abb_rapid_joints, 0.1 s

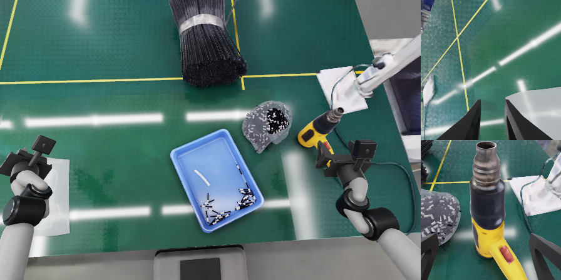R joints -28 76 -49 -97 76 -12 12, 519 -423 200, 91 -7 -40, -8 -100 0, 89. L joints -9 47 -7 -93 -8 41 -9, 572 475 149, 72 39 -57, -23 -64 -73, 24. Camera 340 -22 852, 32 -6 -95, -8 -100 3
T_ROB_R: MoveAbsJ [-27.6,75.6,-49.1,-96.7,75.8,-12.2,11.9], vmax, fine, tool0;
T_ROB_R: g_MoveTo 88.7;
T_ROB_L: MoveAbsJ [-9.5,46.5,-6.5,-93.2,-8.1,40.8,-9.2], vmax, fine, tool0;
T_ROB_L: g_MoveTo 23.8;

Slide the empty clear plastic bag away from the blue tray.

T_ROB_R: g_MoveTo 89.8;
T_ROB_L: MoveAbsJ [-8.4,40.5,-1.4,-91.0,2.6,48.2,-7.1], vmax, fine, tool0;
T_ROB_L: g_MoveTo 24.3;
